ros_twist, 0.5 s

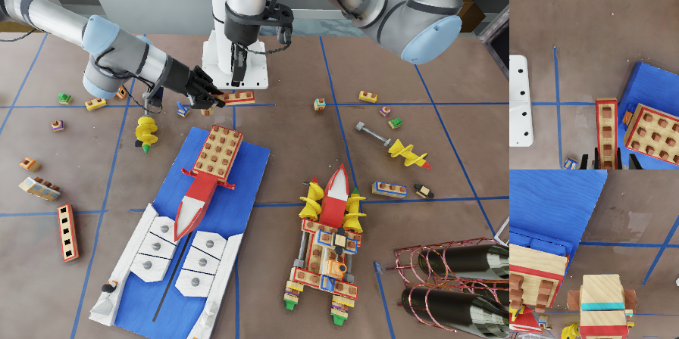R 327 -40 178, -1 77 -64, -100 -3 -2, 32. L 322 6 260, 0 -13 -99, 100 -1 0, 47. Camera 795 8 705, -42 7 -91, 6 100 5

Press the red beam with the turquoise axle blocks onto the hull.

right_twist: {linear: {x: 0.000, y: 0.001, z: 0.000}, angular: {x: 0.01, y: 0.01, z: 0.00}}
right_gripper: {position: 0.000}
left_twist: {linear: {x: 0.000, y: 0.000, z: 0.001}, angular: {x: 0.00, y: 0.00, z: 0.00}}
left_gripper: {position: 0.048}
